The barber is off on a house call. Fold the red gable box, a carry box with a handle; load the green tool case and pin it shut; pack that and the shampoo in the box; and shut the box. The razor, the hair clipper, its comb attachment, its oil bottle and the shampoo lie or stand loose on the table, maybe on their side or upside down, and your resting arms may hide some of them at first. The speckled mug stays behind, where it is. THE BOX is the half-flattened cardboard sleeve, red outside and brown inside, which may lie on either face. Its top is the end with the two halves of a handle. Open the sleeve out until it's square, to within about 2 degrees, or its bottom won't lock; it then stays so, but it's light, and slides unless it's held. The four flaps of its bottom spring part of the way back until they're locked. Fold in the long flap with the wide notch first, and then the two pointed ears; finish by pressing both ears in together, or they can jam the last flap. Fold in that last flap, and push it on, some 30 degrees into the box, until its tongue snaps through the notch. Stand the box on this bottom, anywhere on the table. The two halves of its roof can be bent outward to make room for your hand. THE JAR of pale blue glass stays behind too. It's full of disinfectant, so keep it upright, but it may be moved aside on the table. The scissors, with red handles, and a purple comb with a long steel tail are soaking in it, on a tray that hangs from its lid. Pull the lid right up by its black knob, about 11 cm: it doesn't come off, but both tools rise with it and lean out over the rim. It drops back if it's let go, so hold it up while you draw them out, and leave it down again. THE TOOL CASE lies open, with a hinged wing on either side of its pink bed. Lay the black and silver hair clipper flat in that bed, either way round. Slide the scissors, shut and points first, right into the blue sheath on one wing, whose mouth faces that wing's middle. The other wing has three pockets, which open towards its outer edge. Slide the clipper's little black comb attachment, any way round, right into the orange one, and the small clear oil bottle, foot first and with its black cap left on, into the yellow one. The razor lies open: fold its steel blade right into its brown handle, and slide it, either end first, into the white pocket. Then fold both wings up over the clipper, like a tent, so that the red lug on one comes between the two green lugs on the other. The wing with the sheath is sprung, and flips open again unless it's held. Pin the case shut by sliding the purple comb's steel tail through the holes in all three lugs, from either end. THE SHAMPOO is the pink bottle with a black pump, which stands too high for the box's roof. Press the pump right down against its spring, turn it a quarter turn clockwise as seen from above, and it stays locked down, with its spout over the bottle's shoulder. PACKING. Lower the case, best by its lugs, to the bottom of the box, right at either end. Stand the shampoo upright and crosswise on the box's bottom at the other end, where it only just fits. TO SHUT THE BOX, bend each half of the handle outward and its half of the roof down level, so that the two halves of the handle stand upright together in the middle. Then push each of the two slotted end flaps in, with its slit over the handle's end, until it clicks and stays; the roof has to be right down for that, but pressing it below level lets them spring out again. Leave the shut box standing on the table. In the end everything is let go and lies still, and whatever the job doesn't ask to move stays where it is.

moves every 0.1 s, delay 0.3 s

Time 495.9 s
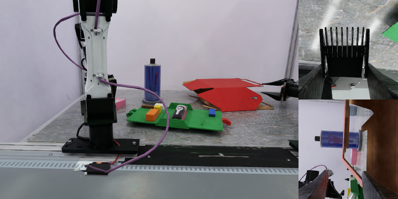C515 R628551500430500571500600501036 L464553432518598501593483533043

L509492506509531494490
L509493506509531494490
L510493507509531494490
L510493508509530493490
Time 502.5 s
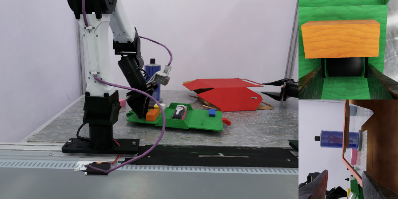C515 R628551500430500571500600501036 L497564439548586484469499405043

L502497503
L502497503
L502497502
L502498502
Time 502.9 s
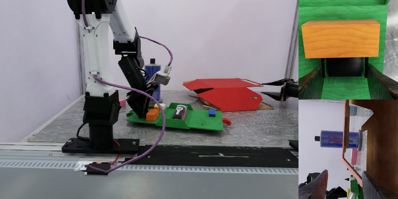C515 R628551500430500571500600501036 L497564439548586484470499405043

L501499502
hold
hold
hold
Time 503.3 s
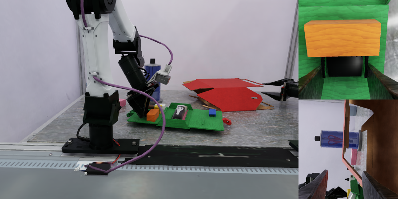C515 R628551500430500571500600501036 L497563439549586485471500404043

L500500501500500500514
L500500501500500500513
L500500501500500500512
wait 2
L499501499
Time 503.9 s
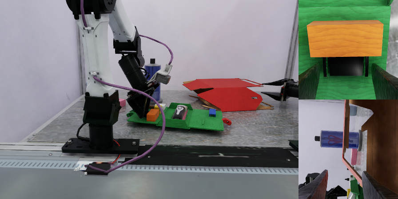C515 R628551500430500571500600501036 L498563439550586486471501404055

hold
L498493499
L497485500
L491467501501497499500
L486450504502494497500
L479449504504488494500
L474458501503484491500
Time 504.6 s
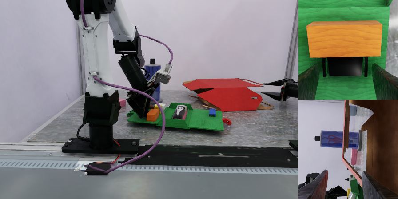C515 R628551500430500571500600501036 L498561439549586485471500404055

L473472495501482489489
L475477496501482488489
L477480498502482487492
L479482498503483487500
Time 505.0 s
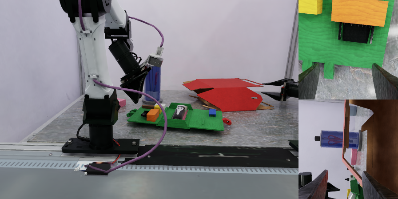C515 R628551500430500571500600501036 L491549442556583498485508401054

L479485498503483486500
L480488498503483486500
L480492498503482485500
L481496497503482485500
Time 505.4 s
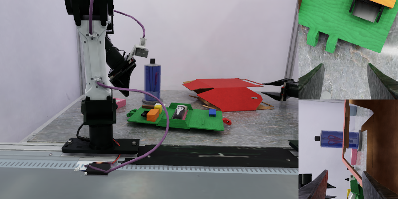C515 R628551500430500571500600501036 L480542444563576517511512401045

L481500498504482485500
L482502500505482486500
L481505501506482486500
L480508504507482486500
